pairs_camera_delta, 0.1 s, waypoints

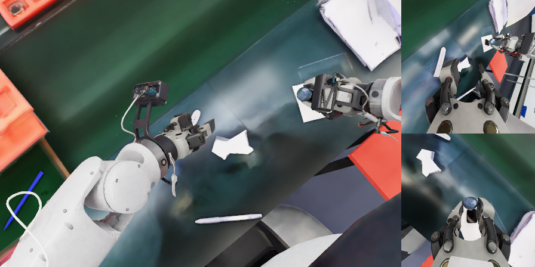R 236 -86 871, -72 -11 68, 16 -99 2, 30. L 1 -15 775, 55 -39 74, 79 -5 -61, 39. Camera 909, 0 -19 -98

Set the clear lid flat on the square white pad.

R: position x=+60 y=+1 z=+19 rotation rx=-0.1 ry=+1.2 rz=+0.2 grip=-30 | L: position x=-1 y=+0 z=-2 rotation rx=+0.1 ry=+0.0 rz=+0.0 grip=+1
